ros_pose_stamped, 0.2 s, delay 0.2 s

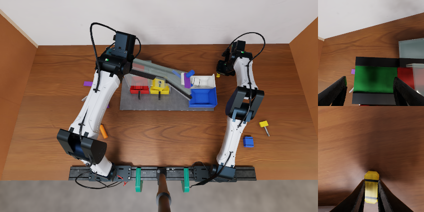R 556 -339 25, 28 9 -96, -21 -97 -15, 17. L 473 196 291, 65 35 -68, 0 -89 -45, 60. Camera 49 9 891, 32 1 -95, 0 -100 -1
right_pose: {position: {x: 0.5563, y: -0.3395, z: 0.0247}, orientation: {x: -0.982, y: 0.115, z: -0.135, w: 0.060}}
right_gripper: {position: 0.0172}
left_pose: {position: {x: 0.4726, y: 0.1956, z: 0.2906}, orientation: {x: -0.913, y: 0.078, z: -0.337, w: 0.218}}
left_gripper: {position: 0.0596}

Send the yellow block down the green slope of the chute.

right_pose: {position: {x: 0.5662, y: -0.3025, z: 0.1071}, orientation: {x: -0.976, y: 0.083, z: -0.193, w: 0.052}}
right_gripper: {position: 0.0000}
left_gripper: {position: 0.0587}
